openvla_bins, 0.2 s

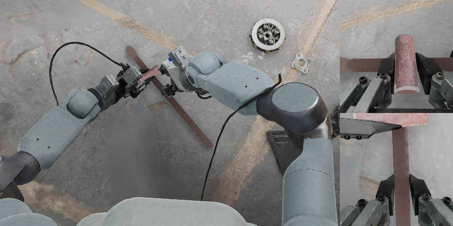R -14 -69 1472, -36 16 92, 74 -55 39, 20. L -64 -126 1462, 61 -37 70, 63 76 -15, 26. Camera 1442, 0 -20 -98

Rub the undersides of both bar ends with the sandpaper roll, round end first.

128 128 128 128 128 128 0 131 133 128 128 128 128 0
